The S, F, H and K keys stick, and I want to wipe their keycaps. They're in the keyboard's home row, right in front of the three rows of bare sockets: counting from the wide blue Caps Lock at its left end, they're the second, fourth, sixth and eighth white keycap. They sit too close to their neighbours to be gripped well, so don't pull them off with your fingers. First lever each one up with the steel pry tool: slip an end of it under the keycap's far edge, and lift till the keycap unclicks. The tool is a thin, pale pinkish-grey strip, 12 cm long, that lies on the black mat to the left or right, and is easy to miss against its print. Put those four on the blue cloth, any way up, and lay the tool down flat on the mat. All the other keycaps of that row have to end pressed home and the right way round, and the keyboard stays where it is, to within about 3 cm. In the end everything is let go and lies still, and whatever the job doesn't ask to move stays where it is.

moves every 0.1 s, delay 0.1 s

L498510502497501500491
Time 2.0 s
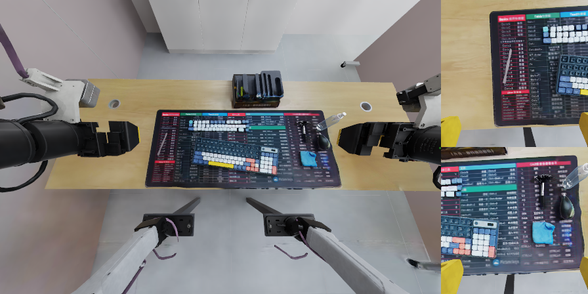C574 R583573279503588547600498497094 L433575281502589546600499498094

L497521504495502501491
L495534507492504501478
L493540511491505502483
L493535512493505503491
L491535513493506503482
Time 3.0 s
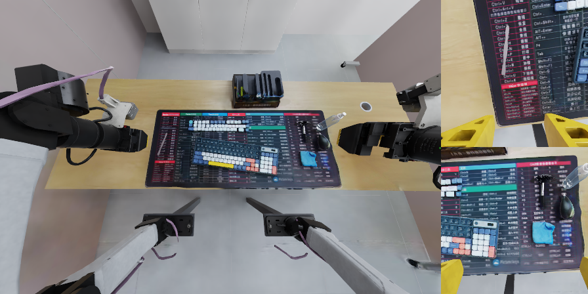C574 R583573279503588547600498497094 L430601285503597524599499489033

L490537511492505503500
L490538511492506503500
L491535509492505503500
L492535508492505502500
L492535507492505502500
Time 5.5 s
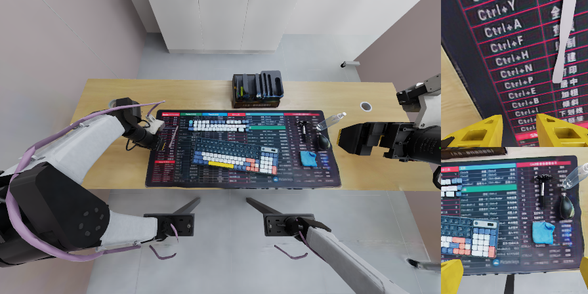C574 R583573279503588547600498497094 L425643293500600501597500476027

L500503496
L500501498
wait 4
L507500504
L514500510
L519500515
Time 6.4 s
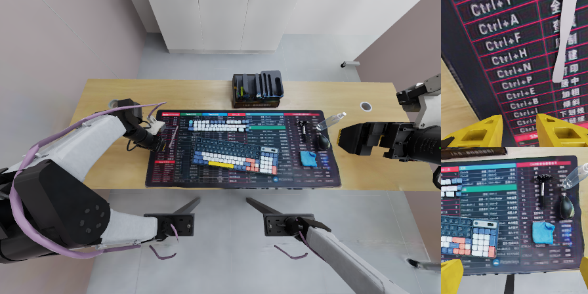C574 R583573279503588547600498497094 L425644292500600499597499475027

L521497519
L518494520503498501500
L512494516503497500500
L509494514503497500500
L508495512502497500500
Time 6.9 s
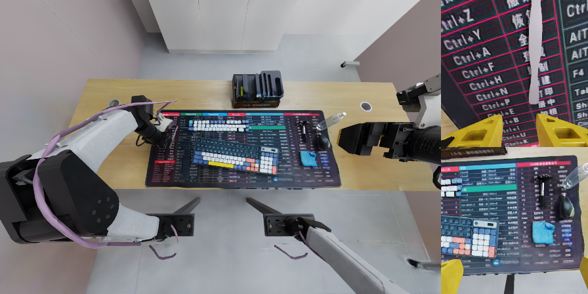C574 R583573279503588547600498497094 L431645296500600498596500473027

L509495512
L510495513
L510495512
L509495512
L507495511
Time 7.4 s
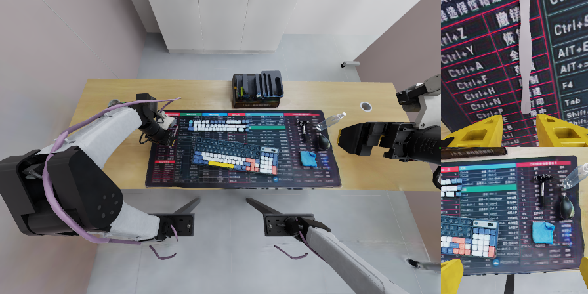C574 R583573279503588547600498497094 L434645299500600498596500474027

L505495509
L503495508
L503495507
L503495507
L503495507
